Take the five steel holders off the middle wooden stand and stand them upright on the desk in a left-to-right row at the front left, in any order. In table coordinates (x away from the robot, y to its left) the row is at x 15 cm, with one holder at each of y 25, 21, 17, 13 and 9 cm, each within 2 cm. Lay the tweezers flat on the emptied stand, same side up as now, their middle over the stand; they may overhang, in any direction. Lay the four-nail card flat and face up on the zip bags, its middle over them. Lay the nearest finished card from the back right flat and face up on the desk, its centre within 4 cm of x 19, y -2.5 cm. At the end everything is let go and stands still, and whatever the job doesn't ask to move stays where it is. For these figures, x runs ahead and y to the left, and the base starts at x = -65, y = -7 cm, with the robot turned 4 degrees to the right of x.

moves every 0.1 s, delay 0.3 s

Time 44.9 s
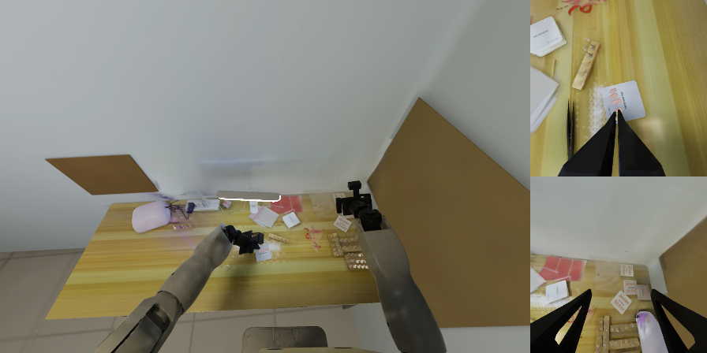C550 R585677364507557582599484503089e581653211 L482735328558581498495501400003e422642237 E500551

L470500482
L472500482
L475500483
L482500488
L488503492
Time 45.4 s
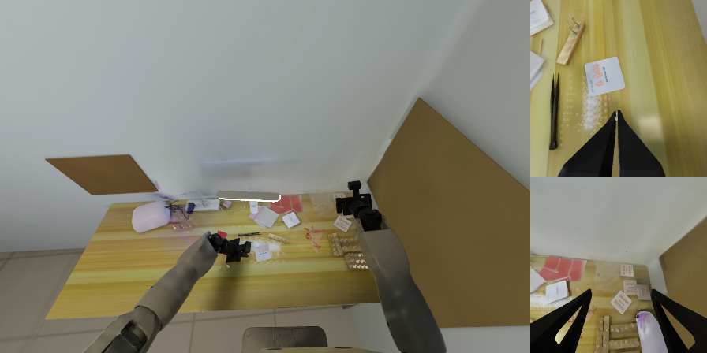C550 R585677364507557582599484503089e581653211 L469736320558581497495501400003e413639229 E500551

L491504495
L491505495
L492504496
L491505495
L493504496
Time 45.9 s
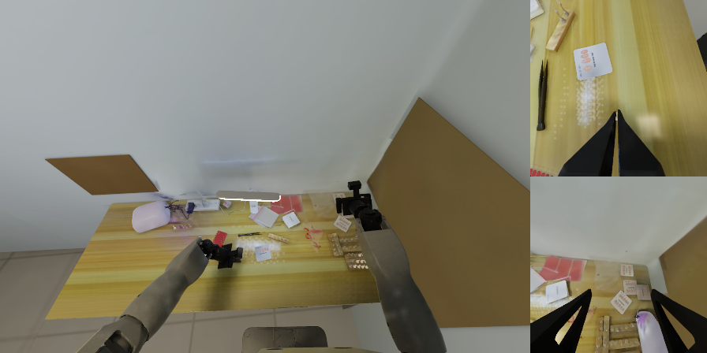C550 R585677364507557582599484503089e581653211 L460737314558581497494501400003e407637224 E500551

L496505499
L499506500
L500507501
L502504501
L504502502
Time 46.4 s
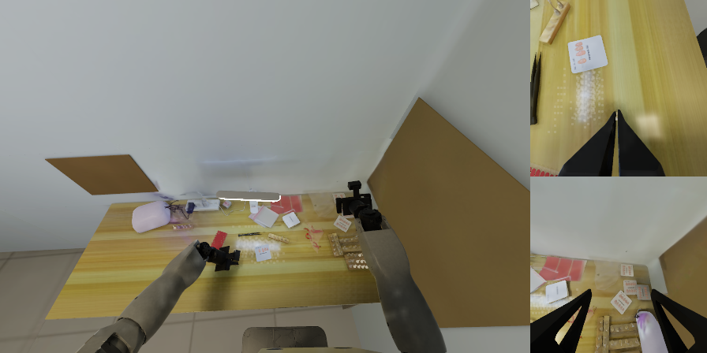C550 R585677364507557582599484503089e581653211 L457739312558581497494501400003e406637223 E500551

L504500502
L503500501
L502500501
L502500501
L502500501
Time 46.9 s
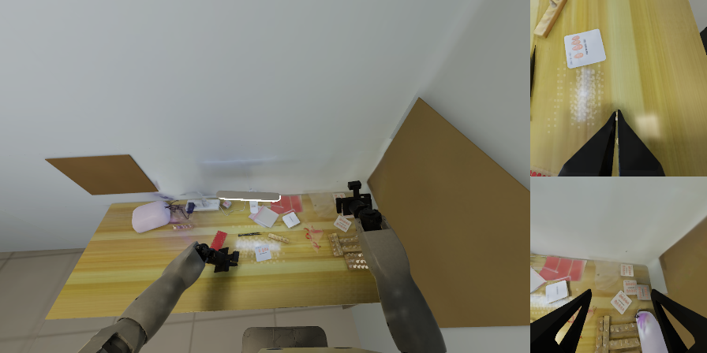C550 R585677364507557582599484503089e581653211 L456741311558581497495500400003e407637223 E500551

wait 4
L500500500500500500524
L500500500500500500524
L500500500500500500518
hold
hold
